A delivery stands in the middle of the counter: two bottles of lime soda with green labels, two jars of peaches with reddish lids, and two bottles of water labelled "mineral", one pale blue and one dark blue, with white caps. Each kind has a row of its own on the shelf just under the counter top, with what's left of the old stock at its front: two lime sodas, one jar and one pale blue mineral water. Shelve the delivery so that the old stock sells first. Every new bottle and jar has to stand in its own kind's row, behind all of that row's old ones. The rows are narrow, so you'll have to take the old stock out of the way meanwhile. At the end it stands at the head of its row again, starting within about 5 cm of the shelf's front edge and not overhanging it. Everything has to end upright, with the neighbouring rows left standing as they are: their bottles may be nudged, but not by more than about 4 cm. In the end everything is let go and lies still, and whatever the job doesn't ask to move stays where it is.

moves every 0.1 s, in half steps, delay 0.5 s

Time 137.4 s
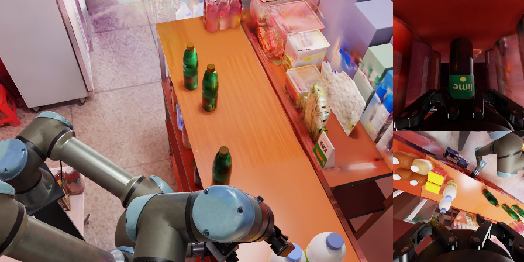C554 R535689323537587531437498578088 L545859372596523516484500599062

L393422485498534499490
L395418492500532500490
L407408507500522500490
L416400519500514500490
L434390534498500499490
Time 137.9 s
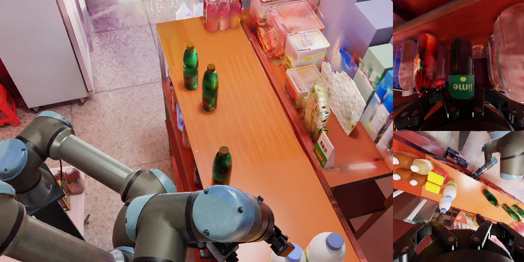C554 R535689323537587531437498578088 L525846367597523490510500599062

L447386543500492500490
L460382553500488500490
L465382553500488500490
L473380555498492499490
L481378555498492499490
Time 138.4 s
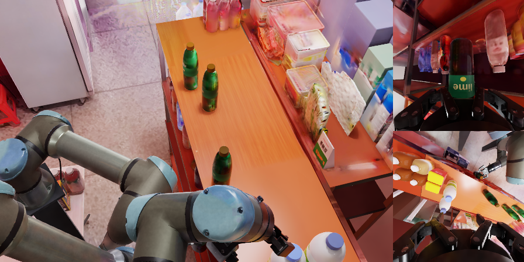C554 R535689323537587531437498578088 L503826368593523472529500596062

L491376557
L497378557
L500380559
L499378556
L499378556
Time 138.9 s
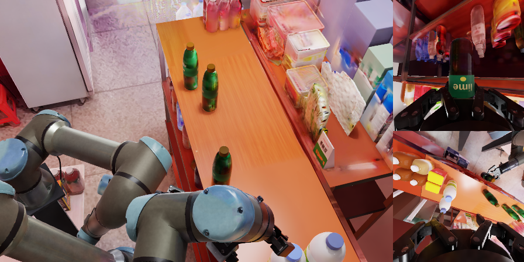C554 R535689323537587531437498578088 L494800380595523479521500598062

L499378556
L500394549
L500410542
L501450523
L500478510
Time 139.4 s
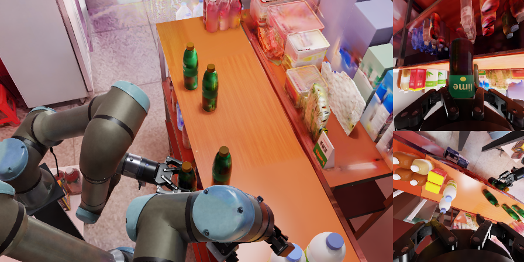C554 R535689323537587531437498578088 L494772393595523481520500598062

hold
hold
L528512530500490500490
L587534601500472500490
L633554675500456500490
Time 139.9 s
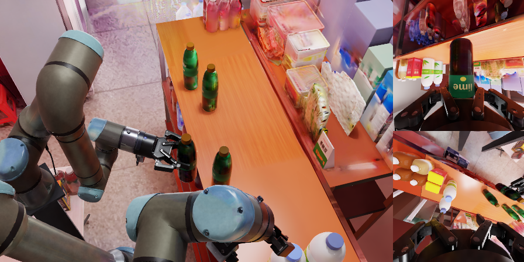C554 R535689323537587531437498578088 L494752402595523481520500598062

L617550674500460500490
L556528597500478500490
L515508528500494500490
hold
hold
hold
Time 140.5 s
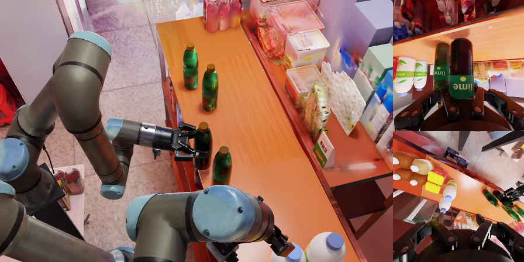C554 R535689323537587531437498578088 L510758422597523498502500600062

hold
L502504501500492500490
L503506502500486500490
L504506501500482500490
L503506500500490500490
L501506498
L500508500500498500490
L500506500
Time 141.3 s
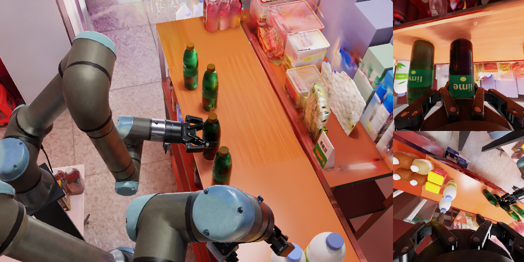C554 R535689323537587531437498578088 L514761430597523506494500600062

L500506500
L501504498
L501506498
L501506498500498500490
L500506500
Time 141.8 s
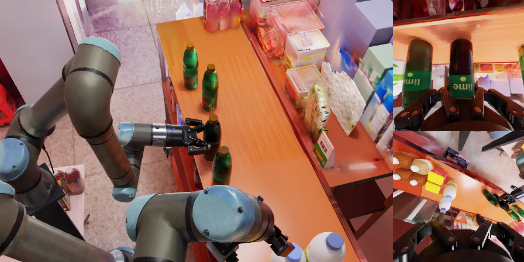C554 R535689323537587531437498578088 L515762430597523513487500599062

L501504498
L500506500500498500490
L500506500
hold
hold
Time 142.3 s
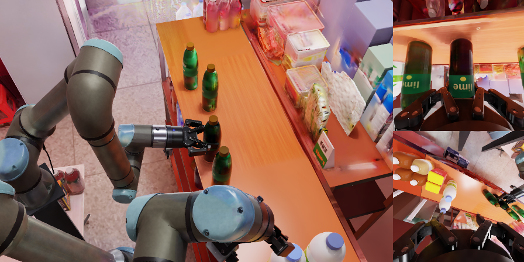C554 R535689323537587531437498578088 L515763430596523514486500599062

hold
hold
L501502498499500502526
L501502498499500502526
L475484494499500502526
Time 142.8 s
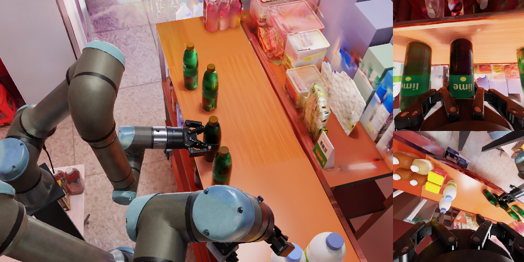C554 R535689323537587531437498578088 L515764430596522515485500599062

L447464492500500500520
L439456493500500497508
L452464498
L448462517
L438452535
L437450541
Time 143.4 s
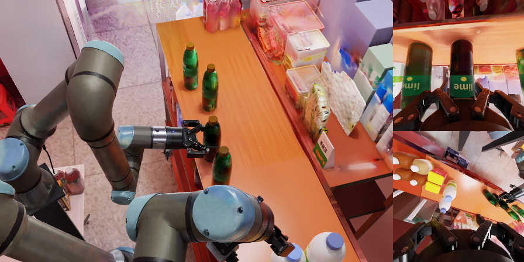C554 R535689323537587531437498578088 L513763429596524515485500599084

L445454537
L468474521
L486488510
hold
hold
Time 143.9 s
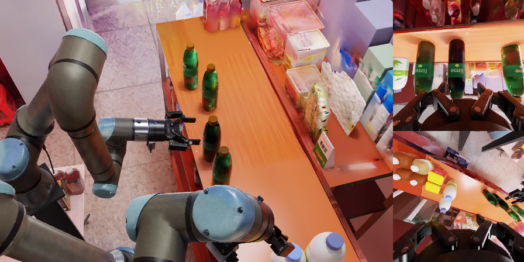C554 R535689323537587531437498578088 L499754433596523515485500599088

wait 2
L505510521502496501500
L516540570502484501500
L524582635500468500500
L518618685500458500500
L498634703500456500500
L479626681500460500500
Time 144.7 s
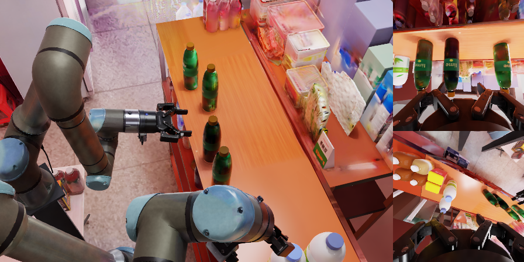C554 R535689323537587531437498578088 L494750436596522515485500599088

L475592625500472500500
L485544558500488500500
L496510517
hold
hold
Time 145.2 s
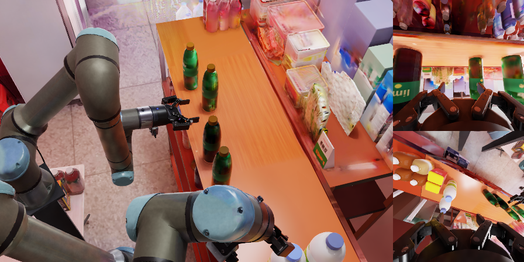C554 R535689323537587531437498578088 L497771470589523539460500592088

hold
L521484512
L540470523
L560454533
L562452534
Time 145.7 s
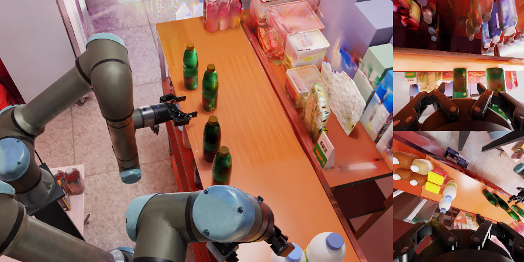C554 R535689323537587531437498578088 L494780481586523547452500588088

L563450535
L562452537
L556456532
L549462528
L528476515
L513488506
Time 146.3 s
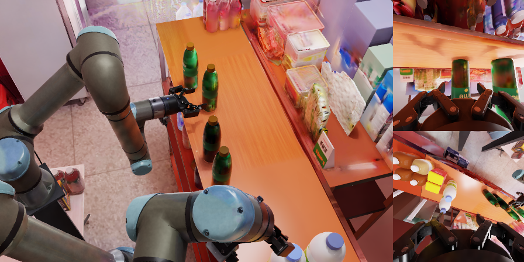C554 R535689323537587531437498578088 L504772487585523547452500588088

hold
hold
hold
L500498500498500499460
L500498500498500499460
